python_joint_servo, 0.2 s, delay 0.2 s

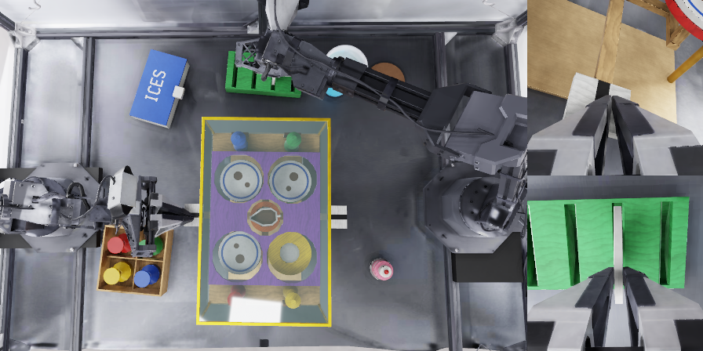R joints -29 33 -20 -17 70 72, 309 -26 113, 29 0 -96, -9 -100 -3, 6. L joints -5 -24 74 0 -23 -24, -21 151 135, -6 -89 -46, -92 -13 37, 0. Camera -2 -7 865, 9 1 -100, 0 -100 -1
right.servo_j([-0.513, 0.572, -0.355, -0.289, 1.220, 1.249])
right.gripper.move(0.006)
left.servo_j([-0.088, -0.411, 1.284, -0.002, -0.402, -0.415])
left.gripper.move(0.000)

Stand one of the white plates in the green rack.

right.servo_j([-0.515, 0.619, -0.361, -0.287, 1.211, 1.249])
right.gripper.move(0.000)
